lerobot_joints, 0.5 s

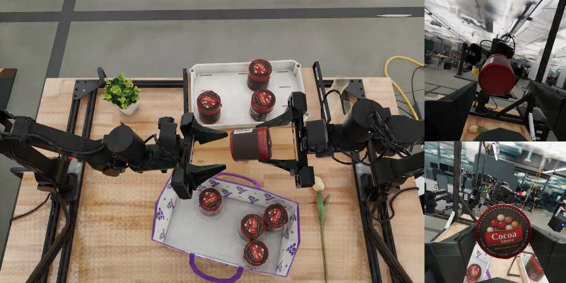R joints 5 59 53 2 0 -14, -21 -89 387, -5 100 -5, 97 6 24, 64. L joints -6 86 50 48 -6 -14, -30 -7 370, 1 -97 24, -97 5 25, 78. Camera -301 1 1025, 41 1 -91, 1 -100 -1
{"right_j1.pos": 4.6, "right_j2.pos": 58.7, "right_j3.pos": 53.0, "right_j4.pos": 1.8, "right_j5.pos": 0.2, "right_j6.pos": -13.6, "right_grip.pos": 79, "left_j1.pos": -6.0, "left_j2.pos": 86.0, "left_j3.pos": 50.5, "left_j4.pos": 48.3, "left_j5.pos": -6.1, "left_j6.pos": -13.9, "left_grip.pos": 95}

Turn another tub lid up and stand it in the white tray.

{"right_j1.pos": -17.7, "right_j2.pos": 63.9, "right_j3.pos": 72.5, "right_j4.pos": -39.5, "right_j5.pos": -2.9, "right_j6.pos": -10.3, "right_grip.pos": 64, "left_j1.pos": -13.1, "left_j2.pos": 83.4, "left_j3.pos": 57.2, "left_j4.pos": 5.7, "left_j5.pos": -22.0, "left_j6.pos": -35.4, "left_grip.pos": 96}
